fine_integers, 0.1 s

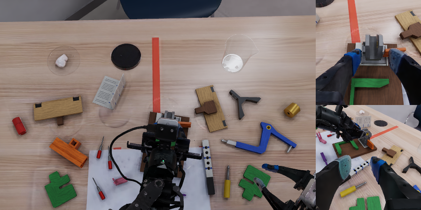R 207 -207 159, 63 76 -19, 77 -63 4, 26. L 338 -29 71, 84 -16 -51, -19 -98 0, 36. Camera 125 2 814, 33 -1 -94, -3 -100 0
20687,-20659,15859,-18724,-9220,-15764,2611,33787,-2940,7090,26435,-2480,15027,3640

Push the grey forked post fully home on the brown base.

20686,-20644,15857,-18723,-9217,-15764,2598,34477,-3037,6871,26376,-2399,15124,3763
